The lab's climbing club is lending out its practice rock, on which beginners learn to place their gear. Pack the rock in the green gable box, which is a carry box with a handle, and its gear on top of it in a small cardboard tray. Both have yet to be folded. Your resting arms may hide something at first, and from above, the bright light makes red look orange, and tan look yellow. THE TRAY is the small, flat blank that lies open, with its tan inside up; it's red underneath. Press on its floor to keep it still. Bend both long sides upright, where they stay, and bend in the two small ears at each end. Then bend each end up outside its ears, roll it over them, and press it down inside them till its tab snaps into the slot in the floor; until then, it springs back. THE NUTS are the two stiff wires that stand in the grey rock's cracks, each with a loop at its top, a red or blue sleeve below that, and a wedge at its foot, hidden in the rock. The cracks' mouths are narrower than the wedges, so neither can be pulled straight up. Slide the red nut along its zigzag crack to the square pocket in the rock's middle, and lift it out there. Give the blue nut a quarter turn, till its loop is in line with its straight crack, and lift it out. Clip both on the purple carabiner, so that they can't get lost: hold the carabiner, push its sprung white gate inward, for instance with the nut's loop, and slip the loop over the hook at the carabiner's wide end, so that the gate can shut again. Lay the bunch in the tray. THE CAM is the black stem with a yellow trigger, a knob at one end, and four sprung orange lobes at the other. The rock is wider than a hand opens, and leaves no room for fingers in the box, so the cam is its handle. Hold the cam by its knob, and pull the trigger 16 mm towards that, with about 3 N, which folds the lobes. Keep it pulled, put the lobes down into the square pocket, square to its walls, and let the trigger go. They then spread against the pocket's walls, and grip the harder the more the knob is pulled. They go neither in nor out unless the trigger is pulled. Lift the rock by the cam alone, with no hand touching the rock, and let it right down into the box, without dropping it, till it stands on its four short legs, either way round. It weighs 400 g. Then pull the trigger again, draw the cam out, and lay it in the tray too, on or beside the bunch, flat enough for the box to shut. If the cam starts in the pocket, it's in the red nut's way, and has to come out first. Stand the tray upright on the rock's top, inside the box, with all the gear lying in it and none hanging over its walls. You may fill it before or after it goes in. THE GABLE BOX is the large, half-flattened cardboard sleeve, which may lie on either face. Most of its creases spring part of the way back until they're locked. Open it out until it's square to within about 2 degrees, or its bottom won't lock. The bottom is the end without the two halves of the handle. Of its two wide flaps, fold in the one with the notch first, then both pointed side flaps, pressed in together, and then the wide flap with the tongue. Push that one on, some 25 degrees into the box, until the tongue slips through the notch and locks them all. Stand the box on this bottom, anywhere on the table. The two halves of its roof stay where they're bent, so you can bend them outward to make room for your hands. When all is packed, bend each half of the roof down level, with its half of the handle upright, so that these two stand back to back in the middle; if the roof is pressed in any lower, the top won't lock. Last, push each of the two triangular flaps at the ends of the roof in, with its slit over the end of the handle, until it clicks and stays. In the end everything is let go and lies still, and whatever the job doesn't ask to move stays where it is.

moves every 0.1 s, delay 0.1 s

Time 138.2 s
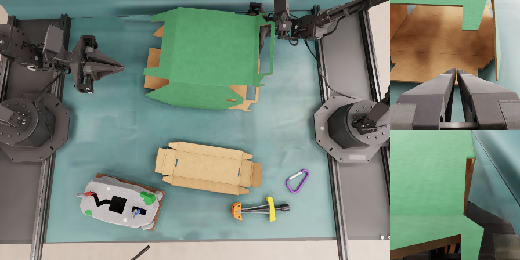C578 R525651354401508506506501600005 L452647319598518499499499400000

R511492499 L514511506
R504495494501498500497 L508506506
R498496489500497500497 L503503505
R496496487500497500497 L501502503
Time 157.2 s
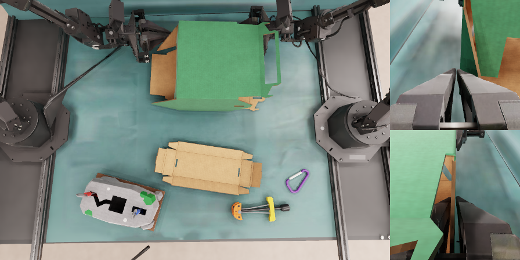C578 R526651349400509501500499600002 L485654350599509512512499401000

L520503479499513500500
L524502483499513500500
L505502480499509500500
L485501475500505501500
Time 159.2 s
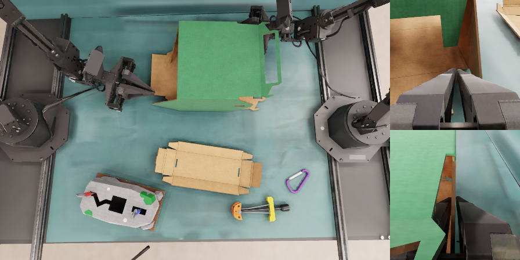C578 R526651349400509501501499600002 L471654304597509476476500403000

L495508455497501503500
L495509464497501503500
L509505478
L524501489499499501500
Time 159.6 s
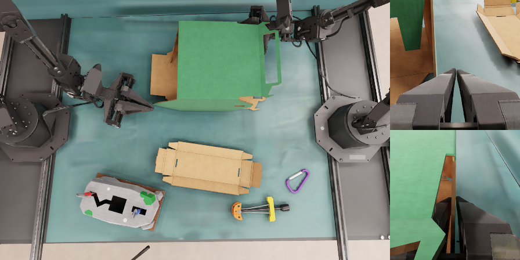C578 R526651349400509501501499600002 L472655292597509475475500403000

L535499489500500499500
L525497491
L513499506500499500500
L506500523499496501500
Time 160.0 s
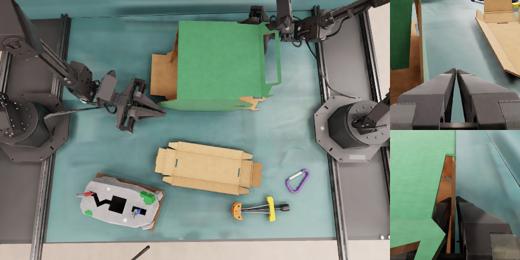C578 R526651349400509501501499600002 L481654288597508475475500403000

L506499530500493500500
L506499530500492500500
L511500523499491500500
L515500520499490501500
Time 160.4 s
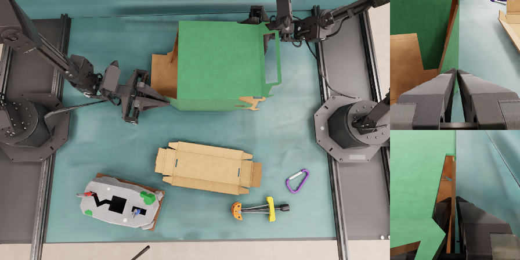C578 R526651349400509501501499600002 L483654297598508483483501402000

L519503515499489501500
L522506511499489502500
L501504512498493501500
L481502516498496501500
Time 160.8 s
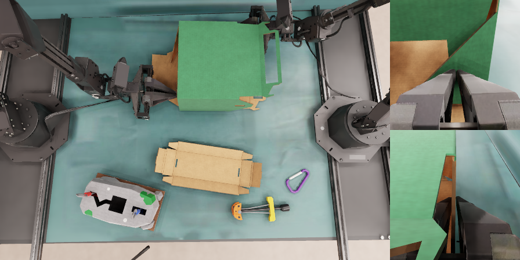C578 R526651349400509501501499600002 L489654302599509494494501400000

L465501522498497501500
L460503523499499505500
L461502521499500507500
L466503517499501508500
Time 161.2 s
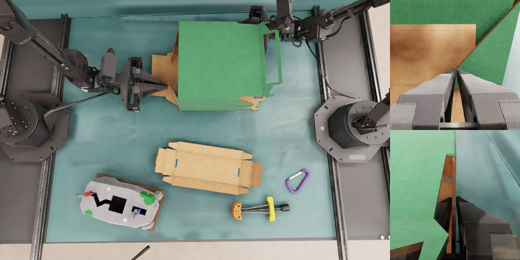C578 R526651349400509501501499600002 L480655310599511498498500400000

L467506517499501511500
L466508518499501513500
L468508518499501513500
L475514523498500512500
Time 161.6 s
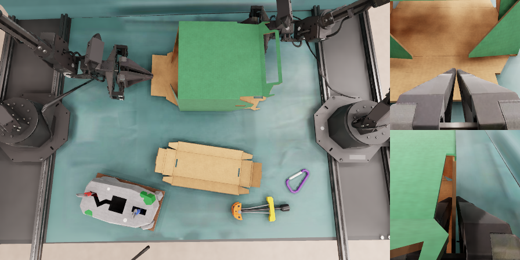C578 R526651349400509501501499600002 L469655319597523498497500400000

L482519525498501511500
L487519528499501509500
L491515519499500506500
L495515516498500505500
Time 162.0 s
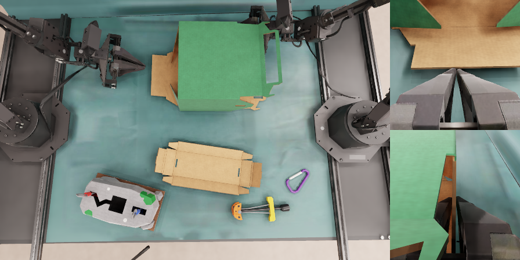C578 R526651349400509501501499600002 L463660328594534497497500400000

L498515514498500504500
L498515515498500504500
L498514514498499503500
L498512511498499503500
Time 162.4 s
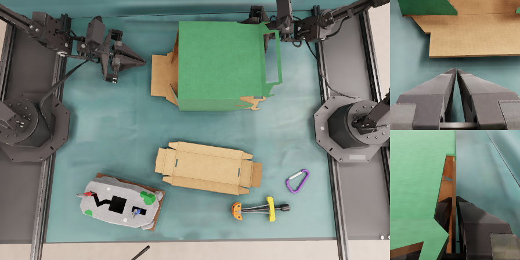C578 R526651349400509501501499600002 L463663333593537497496500400000

L498511508498500502500
L498510507498500502500
L498509508498499502500
L498508506498499502500
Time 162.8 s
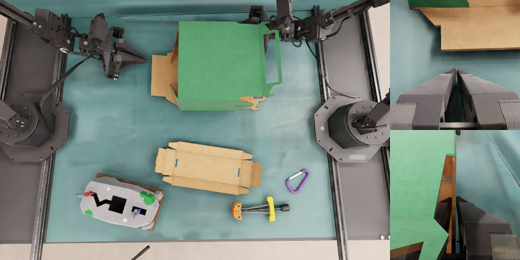C578 R526651349400509501501499600002 L463665336592539496496501400000

L498504504
L498501503499499501500
L499501502
L499500502
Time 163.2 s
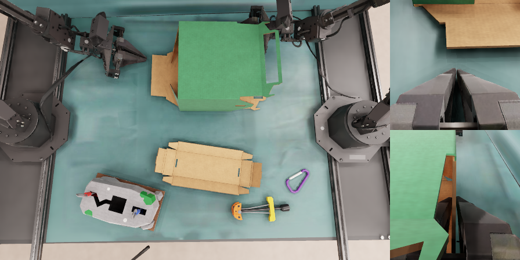C578 R526651349400509501501499600002 L463666337592540496496500400000

L499500502
L499500502
L499500502
hold
L499500502
L499500502
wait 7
L509499499
L518500496
L524500493
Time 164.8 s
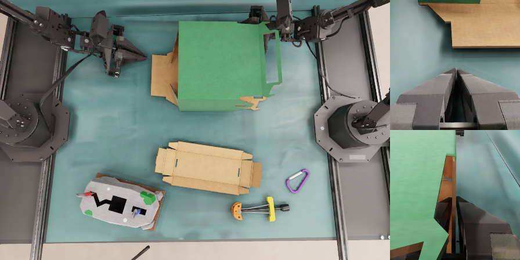C578 R526651349400509501501499600002 L463666338592540498498500400000

L526501491
L525490495501501498500
L525479498502500497500
L525475497501501492500
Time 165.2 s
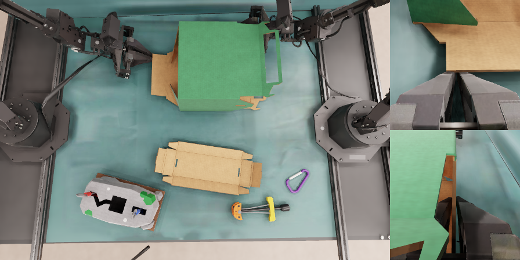C578 R526651349400509501501499600002 L471664337592539498498500400000

L525476496500501488500
L527479495500501484500
L530482495500501482500
L534485495500502482500
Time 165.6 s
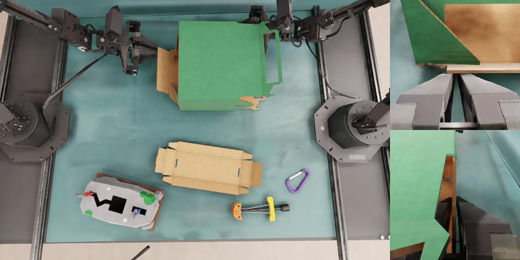C578 R526651349400509501501499600002 L479656337597525499499500400000

L536487494500502483500
L537493495500502489500
L537497494500502494500
L526499494500502497500
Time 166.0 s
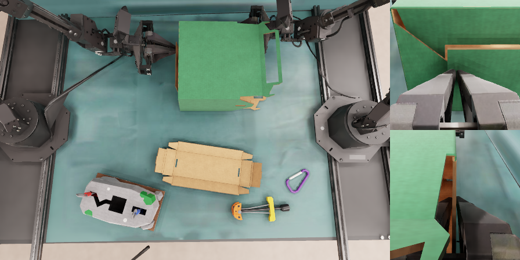C578 R526651349400509501501499600002 L491652337600509499499500400000

L519502494
R499500498 L518503493
R497500496 L519504492
R496500494 L520505491
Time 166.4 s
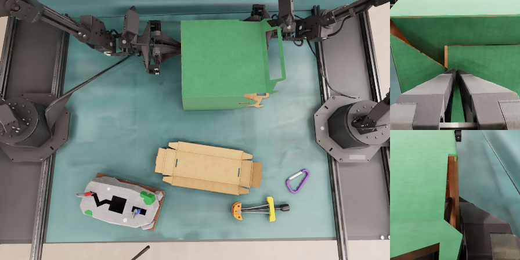C578 R527651351400509502502499600002 L496652337600507499499500400000

R495499494 L518507491
R496500494 L517507492
R496499495 L513506492
R496500495 L512506492
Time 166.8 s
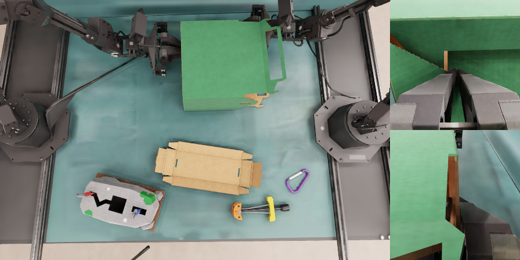C578 R527651350400509502502498600002 L500653337600507499499500400000

R496500495 L511507492
R497500496 L512508492
R497499496 L509506492
R497499496 L507505493
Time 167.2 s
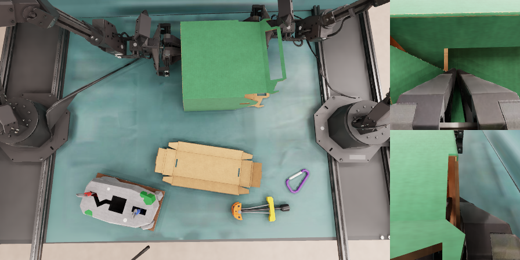C578 R527651350400509502502498600002 L502655337600506499499500400000

R497499496 L504506493500501501500
R497499496 L502508494
R497499496 L502508493
R497500496 L501508494
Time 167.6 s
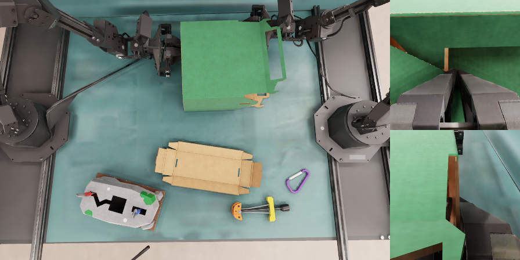C578 R527651350400509502502498600002 L502655337600506499499500400000

R497499496 L501507494
R497499497 L502507494
R497499497 L502507494
R497499496 L502507494
R497499497 L502507494
R497499497 L502507494
R497499497 L501507494
R497499496 L502507494
R497499496 L502506494
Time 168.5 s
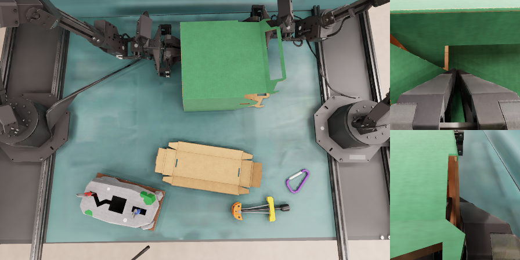C578 R527651350400509502502498600002 L502655337600506499499500400000

R497499496 L502506494
R498499497 L502505494
R497499497 L502504494
R498499497 L502504494
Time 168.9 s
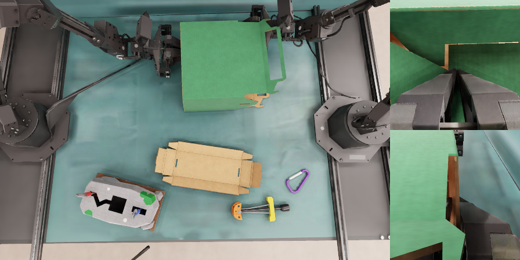C578 R527651350400509502502498600002 L502656337600506499499500400000

R498499497 L502504494
R498499497 L501502495
R498499498 L501502497
R498499498 L501501497
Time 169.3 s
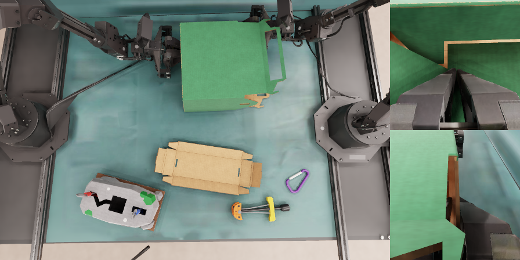C578 R527651350400509501501498600002 L503656336600507499499500400000

R498499498 L501501497
R498499498 L501501497
R498499498 L501501497
R498499498 L500501497
R498499498 L500501497
R498499498 L500500498
R499499498
R498499498 L487494497500499503500
R498499499 L474487495500499506500
R499498499 L468481497501498506500
L462479502501496505500
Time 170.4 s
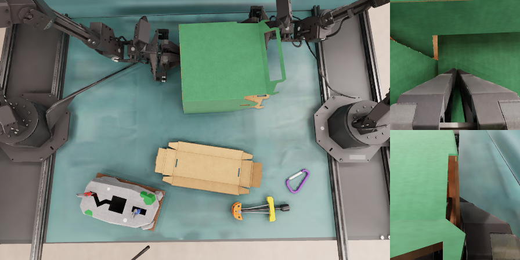C578 R526651349400509500500498600002 L498656333599513497497500400000

R502499502 L458482503501495506500
R502499502 L463484503500495505500
R501499502 L463486500500496504500
R501500502 L460488498500496503500
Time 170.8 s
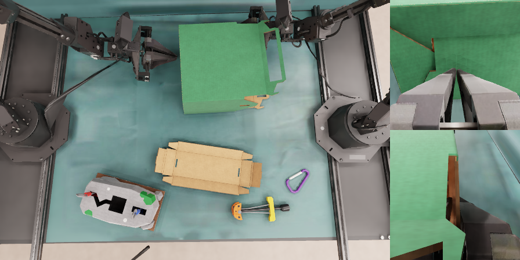C578 R526651349400509500500498600002 L487652331598521499499501400000

R501500502 L463489499500496502500
R501500502 L463491496500496501500
R501499502 L464493493499497500500
R501499502 L465494493499497499500
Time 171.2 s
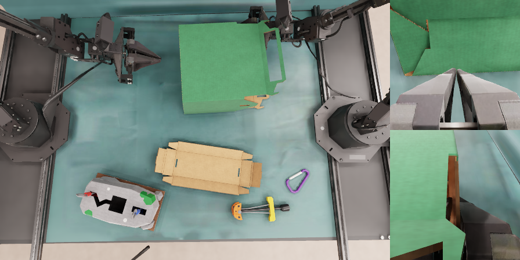C578 R526651349400509500500498600002 L475651328597525500500501400000

R501499502 L476494498500497498500
R501500502 L481495498500497498500
L482496497500498498500
L481496498500498498500
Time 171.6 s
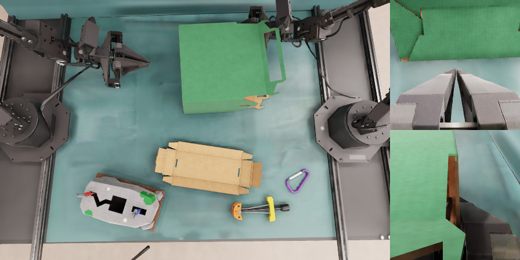C578 R526651349400509500500498600002 L468650324597524501501500400000

L483496500500497498500
L485496500500497498500
L487497500500497498500
L488497501500498498500
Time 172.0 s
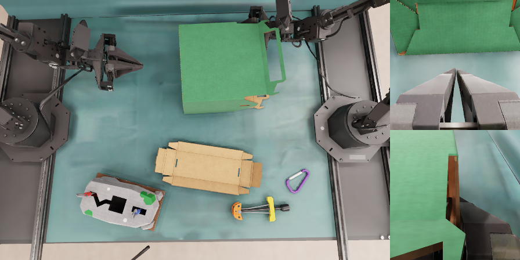C578 R526651349400509500500498600002 L463650322597523501501500400000

L488497501500498498500
L489497502500497498500
L492499503499497499500
L494500504499497499500
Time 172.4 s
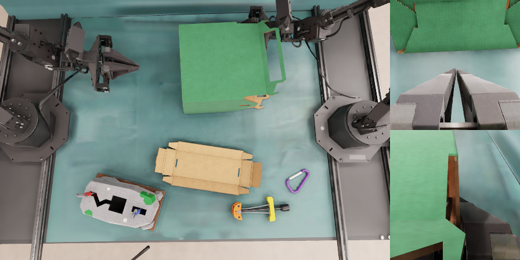C578 R526651349400509500500499600002 L461649321598522500500501400000

L495500504
L495500504499497500500
L495501504498497500500
L495500505499497500500
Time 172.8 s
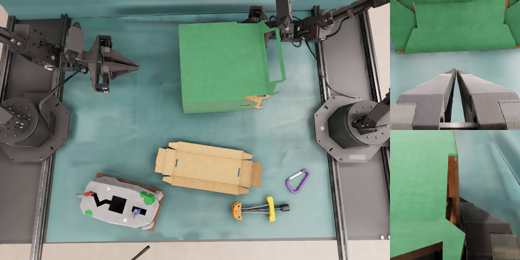C578 R526651349400509500500498600002 L461649321598522500500501400000

L495500505499497500500
L495500505499497500500
L495499505499497499500
L495499505499497499500
L495499505499497499500
L495500504499497500500
L495500504499497500500
L495500504499497500500
L496499505
L496499505
L496499505
L496499504499497499500
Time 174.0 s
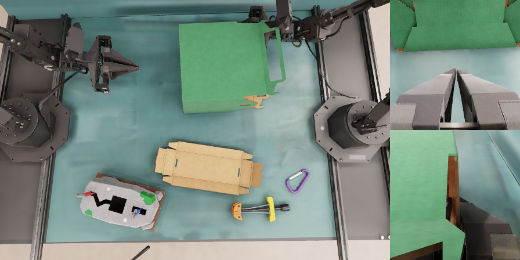C578 R526651349400509500500498600002 L461650321597522501500501400000

L496499504499497499500
L496499504
L496499504
L496499504
L496499504
L496500503
L497499504
L497500503
L497500503
R500483499504500502499 L488495505
R501466498507500503499 L479490507499497500500
R506468496503506498499 L474485507499496500500
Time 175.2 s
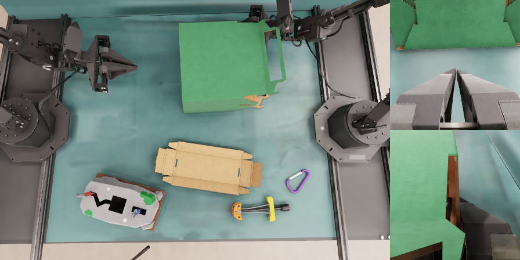C578 R526648349400508501500496600002 L459649322598522501501501400000

R511483493498511491499 L474485505499497500500
R514490491494516487499 L475486502
R514488489493518487499 L476486502
R514487488492519487499 L484487502506495502500
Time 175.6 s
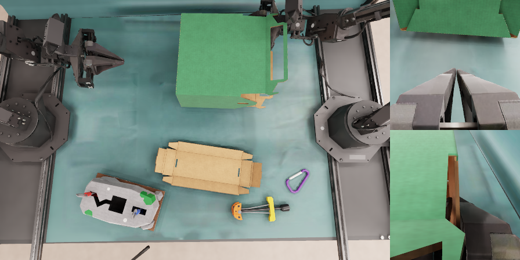C578 R529641348403517514514496599002 L451644323597522503503500400000

R514488489492520488499 L493488502512493504500
R514491489490520489499 L498489502515491506500
R513492488489520491499 L499489504516490507500
R511490489488519491499 L498488507516489507500
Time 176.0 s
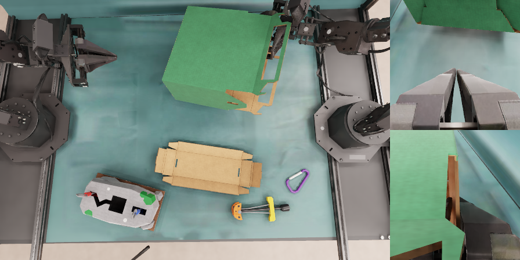C578 R533635345412532534536501593002 L448639324596526513510515402000

R509488490487519492499 L497487508516489506500
R505486492491516489499 L497485509516488506500
R502485494494513486499 L497484509515487506500
R497483497497510481499 L498477511513485505500
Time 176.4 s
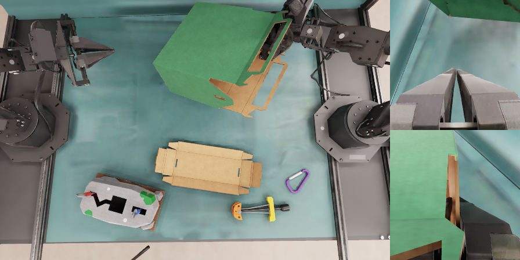C578 R536631341425547547555505583002 L448634326591529531519538410000

R495483499498510478499 L499472514512484504500
R495488497494511480499 L499469514507485505500
R496492496491514482499 L500467514503485506500
R499495494487516488499 L500465513499485512500
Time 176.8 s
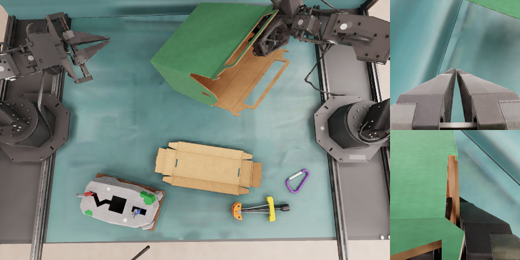C578 R535626340445566552565495575002 L448625329582530549529553420000

R500496493486517491499 L502465511496485517500
R501496493485517494499 L505469509495490515500
R501496493484517495499 L507469511498494512500
R500495493484517495499 L508472510493493510500
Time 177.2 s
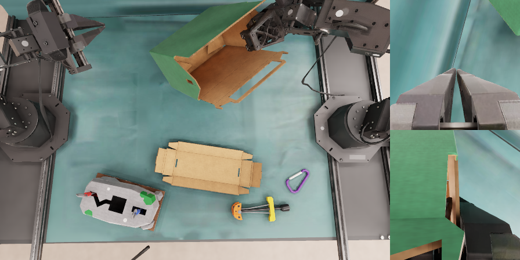C578 R536624337463579548579500561002 L449615331568545558528557423000

R500496493483517495499 L509474507487491509500
R499497494483516495499 L510476504483491508500
R500498496483516494499 L509478505481492507500
R499499497484516493499 L508480505480493506500
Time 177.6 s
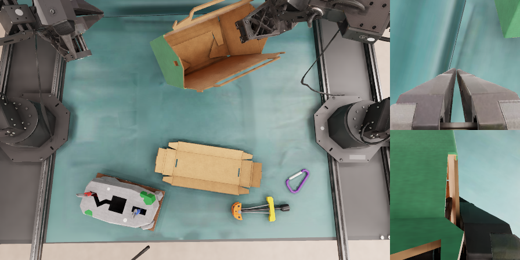C578 R537623334476590537590506544002 L451607332557561555527549417000

R500501498484516492499 L508481504480493505500
R499502498483515492499 L509482504480494504500
R498502499483515492499 L509481504480496503500
R497503500483515491499 L509481504480498503500
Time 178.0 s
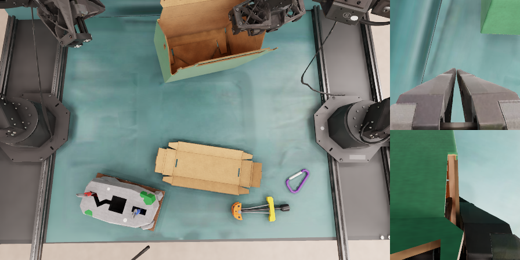C578 R536623332489597521597506525002 L454603331548577541528531409000

R497504500483514491499 L508482504479499502500
R496505501483513490499 L508482504479500501500
R496506502482512490499 L508482504479501501500
R499508502488508493499 L505486504487500500500
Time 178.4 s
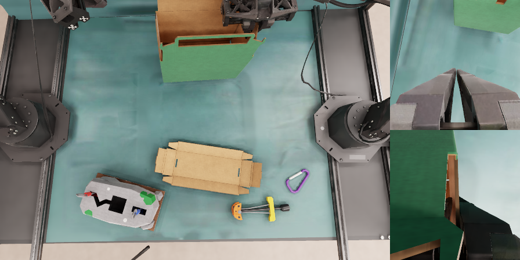C578 R535625331501600500600499509002 L456598331545587519526508404000

R502509502494504495499 L503491504494500499500
R501505500 L502495500
R500501499 L500497497500500499500
L500497498
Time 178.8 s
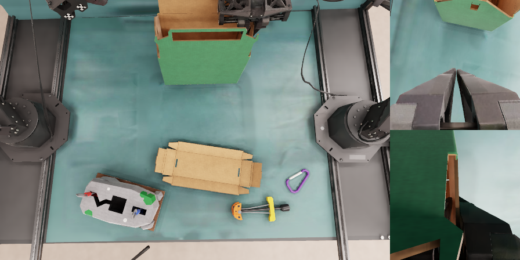C578 R534628331505600492600495504002 L457597330544589511525500403000

L500497499
L500497500
L499497501
L499498501
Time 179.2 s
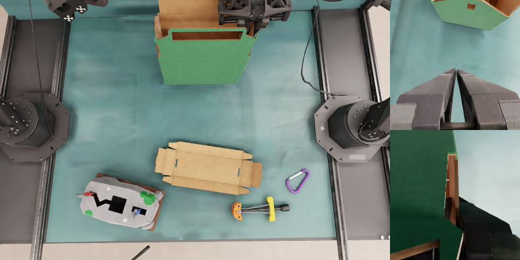C578 R535628331506599492600494504002 L457597330544589511524500403000

L500498502
L500498502
L500498502
L500498502
L499498502
L499498502
L499498502
L500498501
L500498501
L500498501
L500498501
L500498501
L500498501
L500498501
L500498501
L500498501
hold
L500498501
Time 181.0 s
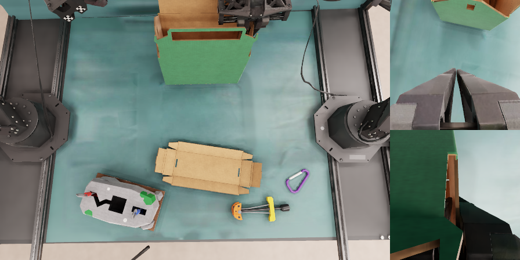C578 R535628331507599492600494504002 L457596330544589511524500403000

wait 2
R500503500 L500498501
R501507499
R502508499
R502510498
R502511498
R502509499
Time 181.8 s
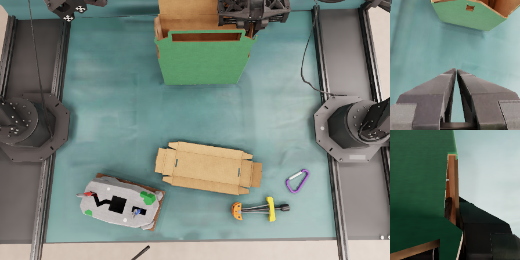C578 R534629332506600492600494503002 L457596329544589511524500403000

R502510499
R502512498
R502510498
R502510498
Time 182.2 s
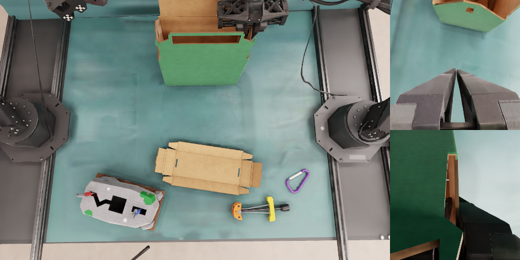C578 R534632332506600492600495503002 L457596330545589512525500403000

R502511498
R502511499
R502511499
R500500500500500500499
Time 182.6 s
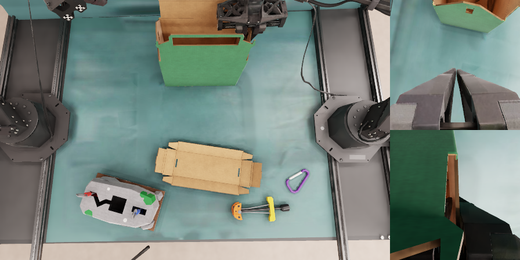C578 R534633332505600492600495503002 L457596330545589512525500403000

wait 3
L515501500499502501500
L530501500499503503500
L541504499499504505500
L532505498499504504500
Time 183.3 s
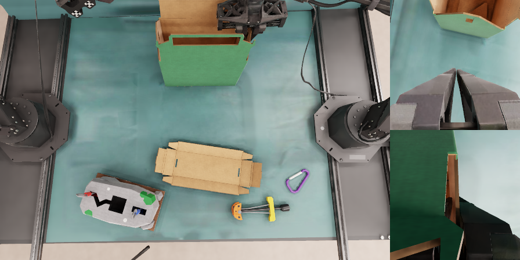C578 R534633332505600493600495503002 L462595330543589511524500403000

L532503498499504503500
L535501500499503503500
L541501498499504504500
L543501496500505504500
